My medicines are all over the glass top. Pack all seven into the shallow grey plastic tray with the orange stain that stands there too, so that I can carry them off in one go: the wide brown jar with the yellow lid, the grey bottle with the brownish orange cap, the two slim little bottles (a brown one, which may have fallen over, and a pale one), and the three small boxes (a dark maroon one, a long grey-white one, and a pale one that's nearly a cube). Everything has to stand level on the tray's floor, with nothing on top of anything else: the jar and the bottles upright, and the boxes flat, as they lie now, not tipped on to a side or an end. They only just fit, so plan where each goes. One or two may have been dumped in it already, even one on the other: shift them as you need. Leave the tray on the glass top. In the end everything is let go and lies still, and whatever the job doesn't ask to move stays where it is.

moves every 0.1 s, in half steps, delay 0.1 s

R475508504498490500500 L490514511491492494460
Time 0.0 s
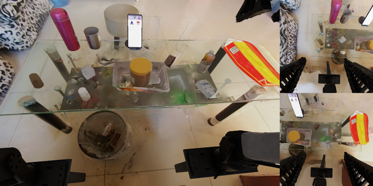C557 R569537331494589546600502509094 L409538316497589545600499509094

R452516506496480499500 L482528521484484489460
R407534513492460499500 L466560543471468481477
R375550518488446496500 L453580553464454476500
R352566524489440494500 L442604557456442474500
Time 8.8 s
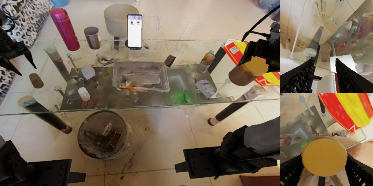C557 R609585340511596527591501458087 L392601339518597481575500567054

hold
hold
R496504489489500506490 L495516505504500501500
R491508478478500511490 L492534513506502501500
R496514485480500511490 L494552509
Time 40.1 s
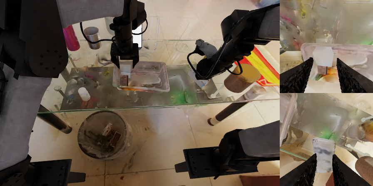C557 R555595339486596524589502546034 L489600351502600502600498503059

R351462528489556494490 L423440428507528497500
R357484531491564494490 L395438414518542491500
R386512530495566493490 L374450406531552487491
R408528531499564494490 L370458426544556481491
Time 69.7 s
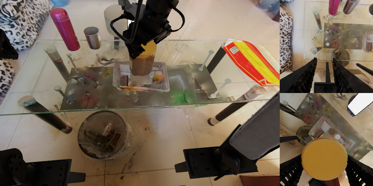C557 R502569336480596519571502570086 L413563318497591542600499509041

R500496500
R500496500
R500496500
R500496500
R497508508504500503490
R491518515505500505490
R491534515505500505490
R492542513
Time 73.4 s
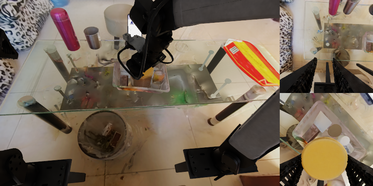C557 R503594337479596520571501571090 L413563318497591542600499509041

R500500500
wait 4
R502482500
R502464500
R502438500
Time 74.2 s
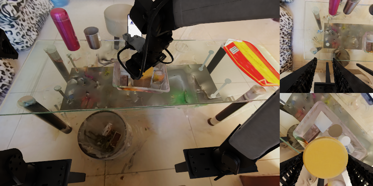C557 R502593337478596520571502571093 L413563318497591542600499509041

R502414500
R512390490502504500500
R524372478504506501500
R544368455511512508500
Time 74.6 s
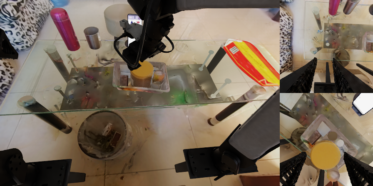C557 R500583340476595522570502571093 L413563318497591542600499509041

R560364441520520515500
R563400439519522517500
R560446447516522513500
R542490468505516505500
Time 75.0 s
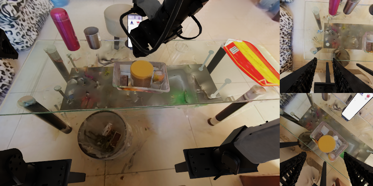C557 R507562331467588534575502567093 L413563318497591542600499509041

R524506490502512500500
R512498504504510501500
R509494506506508501500
R509492506506508501500
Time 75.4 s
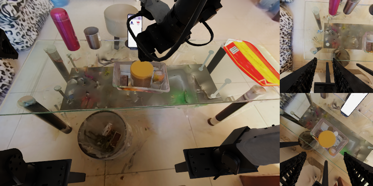C557 R509564329468589533576503565093 L413563318497591542600499509041

R509492506506506499500
R507490505506506501500
R505490505506504501500
R504492503
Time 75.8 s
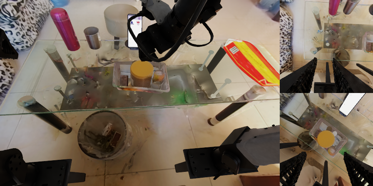C557 R510564330470589535578502563093 L413563318497591542600499509041

R502496500
hold
hold
hold
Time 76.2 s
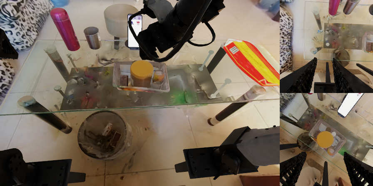C557 R510563330470588536578501562093 L413563318497591542600499509041

hold
hold
hold
hold
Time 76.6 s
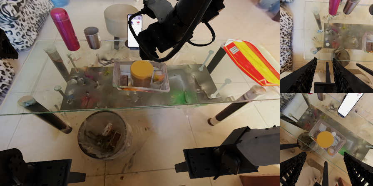C557 R510563330470588536578501562093 L413563318497591542600499509041

hold
hold
hold
hold
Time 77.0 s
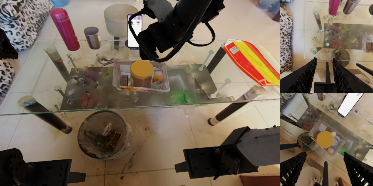C557 R510563330470588536578501562093 L413563318497591542600499509041

hold
hold
hold
hold
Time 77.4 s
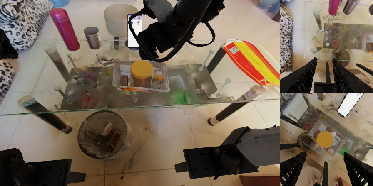C557 R510563330470588536578501562093 L413563318497591542600499509041

done
